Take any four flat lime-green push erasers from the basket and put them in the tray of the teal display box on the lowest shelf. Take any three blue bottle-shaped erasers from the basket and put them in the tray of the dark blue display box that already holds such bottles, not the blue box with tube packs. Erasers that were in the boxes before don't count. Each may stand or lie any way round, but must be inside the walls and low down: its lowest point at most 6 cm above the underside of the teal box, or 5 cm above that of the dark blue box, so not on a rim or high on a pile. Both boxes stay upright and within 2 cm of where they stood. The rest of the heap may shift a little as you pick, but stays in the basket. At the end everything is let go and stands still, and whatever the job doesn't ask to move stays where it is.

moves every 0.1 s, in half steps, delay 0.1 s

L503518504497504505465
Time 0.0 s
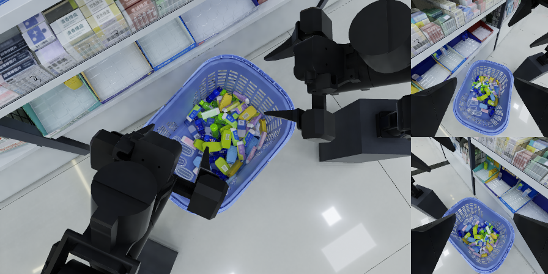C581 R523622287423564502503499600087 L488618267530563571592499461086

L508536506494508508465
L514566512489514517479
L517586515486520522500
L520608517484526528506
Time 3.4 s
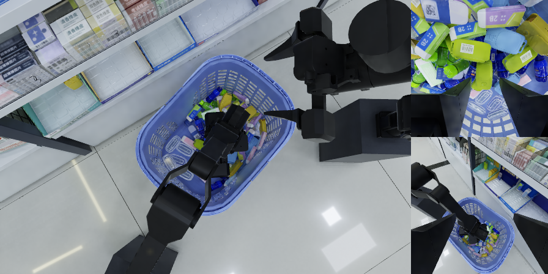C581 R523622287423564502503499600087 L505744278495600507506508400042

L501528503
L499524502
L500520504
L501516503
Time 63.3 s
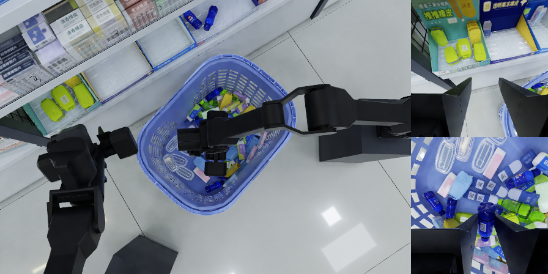C581 R507740276498600498504502600020 L434670277474567570594501534040

R497446546505514521500
R495428558506516528500
R495414579509522536500
R496406590512524542500
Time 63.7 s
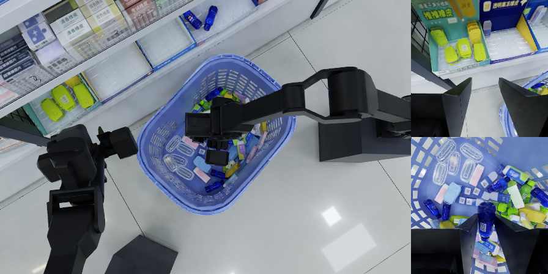C581 R506728286483598503513499599020 L434670277474567570594501533040

R498402596513526545500
R500402597514526548500
R504400597513528549500
R509400597515528550500
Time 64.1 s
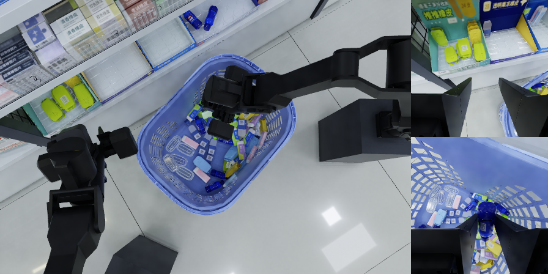C581 R505709304455587517531498595020 L434670277474567570594501533040

R512398594516526551500
R513396592518526552500
R519396591519528555500
R523394591518528557500
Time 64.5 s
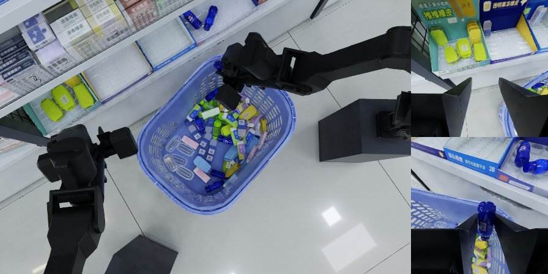C581 R507689323432563537549501587021 L434670277474567570594501533040

R528404593519530555500
R528412598520530553500
R518442613518530543500
R506468624513530536500
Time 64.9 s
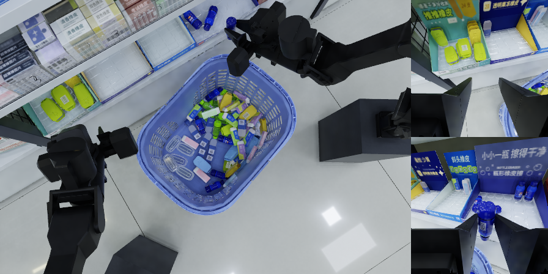C581 R511671343424529559564511576021 L434670277474567570594501533040

R501516595489522512500
R500550561467512494500
R498552526463502485500
R496532512466498487500
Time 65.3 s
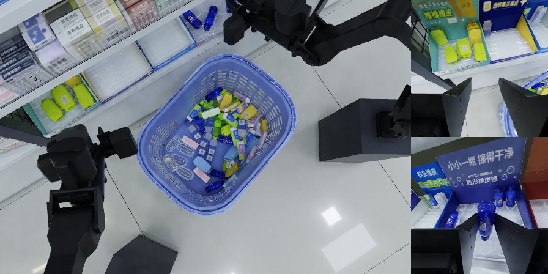C581 R512675359431531566573522565021 L434670277474567570594501533040

R494512504475496492500
R494506504480496492500
R496502503487498495500
R496498503490498497500
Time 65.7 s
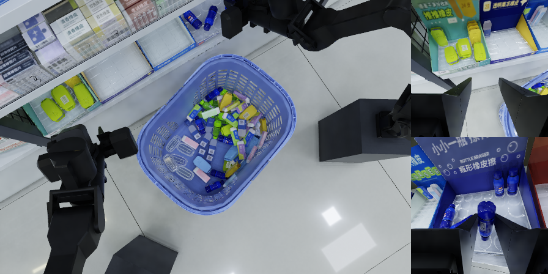C581 R511678360433546558573528562021 L434670277474567570594501533040

hold
hold
hold
hold
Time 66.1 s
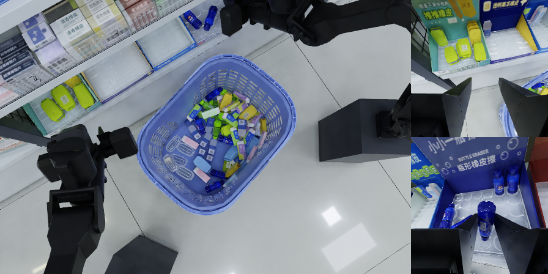C581 R511678360433549556573529562021 L434670277474567570594501533040

hold
hold
R500498500500500500514
R500498500500500500509
hold
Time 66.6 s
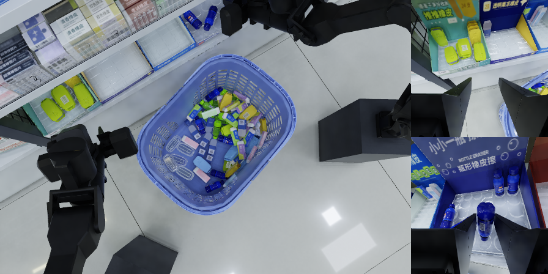C581 R511678360433549556573529562030 L434670277474567570594501533040

R500502500500500500495
R500500500500500500505
hold
hold
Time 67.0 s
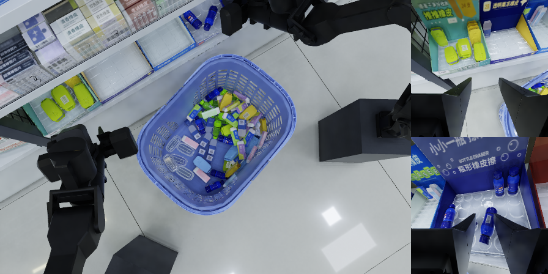C581 R511678361433549556573529562027 L434670277474567570594501533040

hold
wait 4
R511504497500500496500
R522508493501502489500
R541506478506500485500
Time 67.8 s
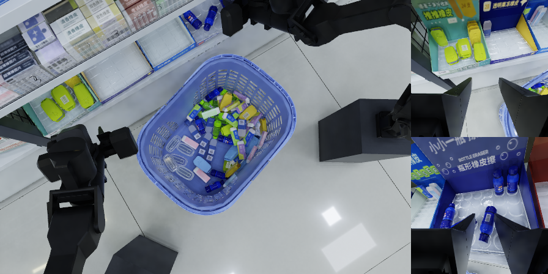C581 R512678360434550556573528562028 L434670277474567570594501533040

R552502468512500481500
R548482437511488474500
R540462415507478465500
R534462412503474468500
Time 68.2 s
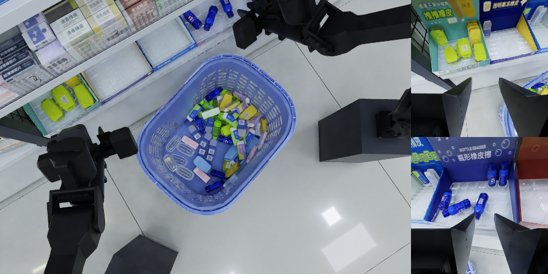C581 R521676351439556556574513566028 L434670277474567570594501533040

R534474421500476473500
R528484445500484482500
R520488461500490487500
R510496480501494494500
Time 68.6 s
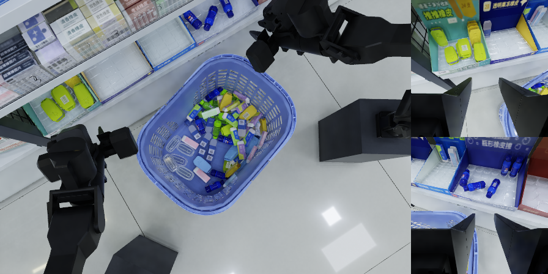C581 R527671337442566548564502576028 L434670277474567570594501533040

R503496495
hold
hold
hold
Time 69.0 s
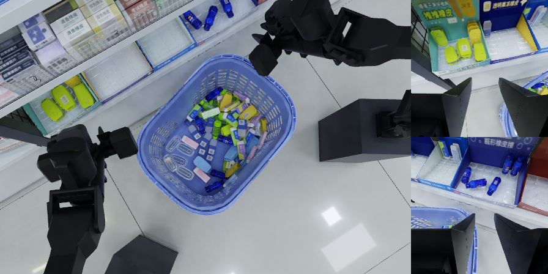C581 R528670335443567547563500577028 L434670277474567570594501533040

hold
hold
hold
hold
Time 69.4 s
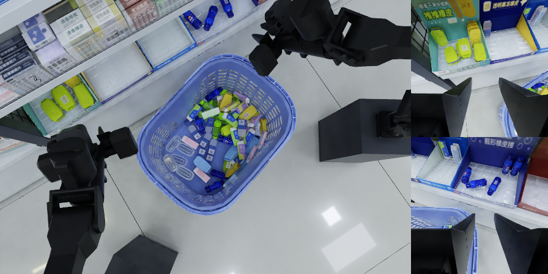C581 R528670335443567547563500577028 L434670277474567570594501533040

hold
hold
hold
hold
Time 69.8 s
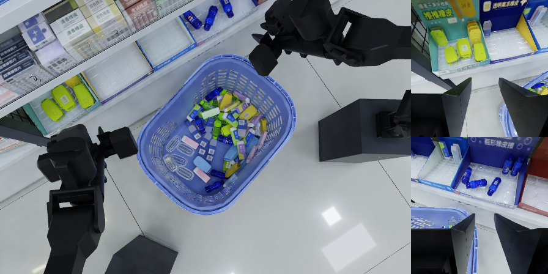C581 R528670335442567547563500577028 L434670277474567570594501533040

hold
hold
hold
hold
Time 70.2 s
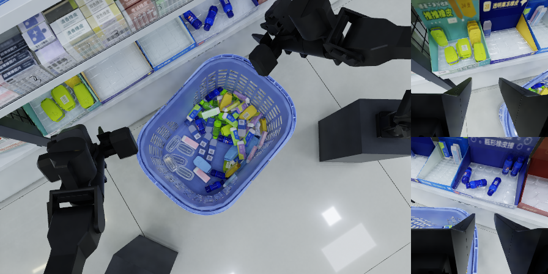C581 R528670335442567547563500577028 L434670277474567570594501533040

done
